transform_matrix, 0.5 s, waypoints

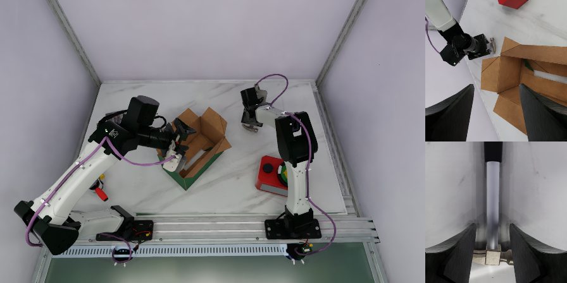R 491 -207 19, 59 -21 -78, -31 -95 3, 45. L 213 58 307, 9 -84 -54, -53 42 -74, 59. Camera -184 -6 960, 51 -1 -86, -1 -100 0
right matrix: 0.746 -0.310 0.589 0.491 -0.225 -0.950 -0.214 -0.207 0.627 0.027 -0.779 0.019; gripper: 0.045
left matrix: -0.843 -0.530 0.089 0.213 -0.352 0.421 -0.836 0.058 0.406 -0.736 -0.542 0.307; gripper: 0.059

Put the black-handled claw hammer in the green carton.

right matrix: 0.745 -0.312 0.590 0.493 -0.231 -0.950 -0.211 -0.205 0.626 0.021 -0.780 0.013
left matrix: -0.841 -0.532 0.095 0.213 -0.360 0.420 -0.833 0.058 0.403 -0.735 -0.545 0.307; gripper: 0.060
